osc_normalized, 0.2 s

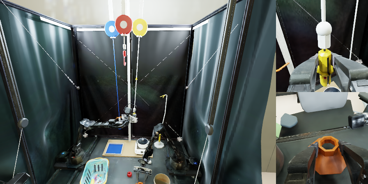R -216 -142 59, -96 16 -21, 16 99 -1, 38. L 147 -62 464, 91 -41 2, -41 -91 -2, 20. Camera -999 -168 1026, 96 6 -28, 6 -100 1

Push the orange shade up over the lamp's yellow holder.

[0.047, 0.008, 0.121, -0.001, -0.002, -0.041, 1.00, -0.069, 0.003, -0.171, 0.000, -0.001, -0.007, 1.00]
